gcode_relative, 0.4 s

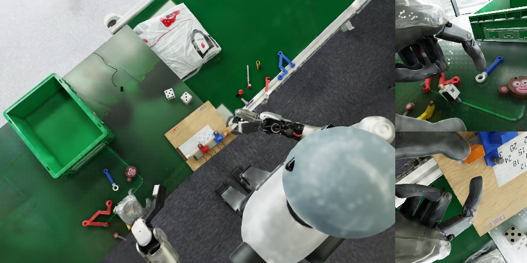R 318 -89 77, 9 85 -51, 100 -7 5, 22, tips 91 102 104, 39 138 133, 15 103 70, -4 109 76, -20 105 68. L 359 388 138, 20 -16 -97, -97 -17 -18, 57, tips 98 -96 97, 41 -162 135, 15 -101 70, -3 -112 70, -17 -107 70. Camera 246 168 1236, 14 -12 -98, -68 -73 -1

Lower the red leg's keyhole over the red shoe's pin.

T1 G91 G1 X5.1 Y-44.3 Z15.4 A-8.5 B-0.5 C-0.4 S26.9
T2 G91 G1 X2.9 Y29.6 Z-10.7 A-1.3 B0.5 C10.1 S60.0
